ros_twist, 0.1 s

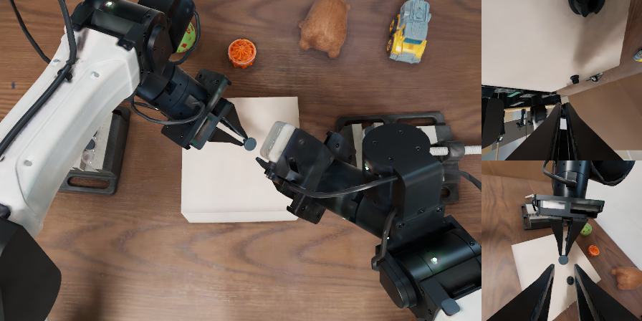R 306 -32 204, 51 71 -48, 86 -46 24, 27. L 339 11 164, -23 -66 -72, 83 -51 21, 8. Camera 151 -2 712, 27 1 -96, 3 -100 -1

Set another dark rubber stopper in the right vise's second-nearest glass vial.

right_twist: {linear: {x: 0.004, y: 0.002, z: -0.002}, angular: {x: 0.00, y: 0.00, z: 0.00}}
right_gripper: {position: 0.027}
left_twist: {linear: {x: -0.001, y: -0.002, z: 0.005}, angular: {x: 0.00, y: 0.00, z: 0.00}}
left_gripper: {position: 0.005}
